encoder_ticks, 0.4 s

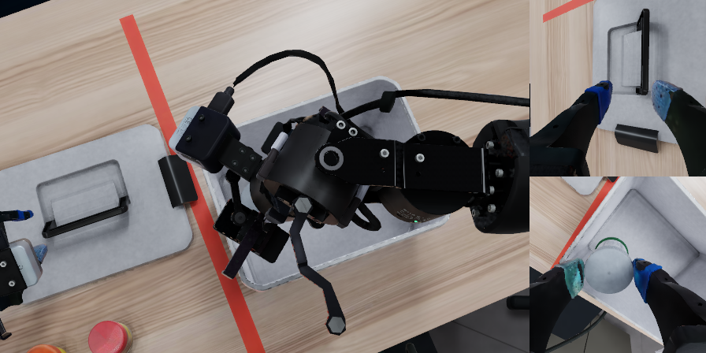R joints 59 39 -71 109 61 -28 -83, 273 -56 197, 20 15 -97, 62 -79 1, 40. L joints -43 -45 67 49 18 -30 -40, 354 181 95, 35 -63 -69, -88 4 -48, 35. Camera 134 -7 817, 25 -10 -96, -37 -93 0
2718,2494,1241,3292,2740,1726,1100,40,1554,1535,2811,2608,2247,1702,1598,35

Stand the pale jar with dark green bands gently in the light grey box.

2705,2588,1266,3296,2775,1685,1133,0,1554,1535,2811,2608,2247,1702,1599,36
